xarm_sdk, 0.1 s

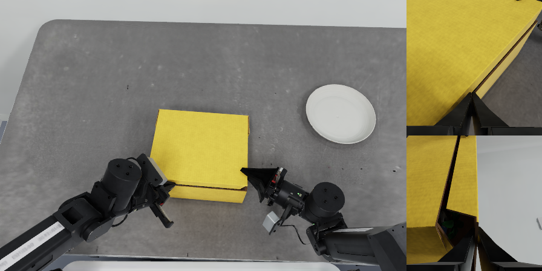R 266 -104 125, 54 84 -6, 13 -1 99, 2. L 234 68 119, 43 -60 -68, -81 -59 1, 0. Camera -1 -2 848, 45 0 -89, 0 -100 0
right.set_servo_cartesian([266.5, -103.7, 125.3, 93.7, -6.8, 147.1])
right.set_gripper_position(24)
left.set_servo_cartesian([233.6, 68.1, 118.6, 178.9, -47.2, -53.0])
left.set_gripper_position(0)

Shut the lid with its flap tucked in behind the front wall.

right.set_servo_cartesian([269.8, -105.9, 124.6, 93.3, -6.6, 145.6])
right.set_gripper_position(0)
left.set_servo_cartesian([236.9, 67.5, 119.4, 180.2, -47.8, -53.2])
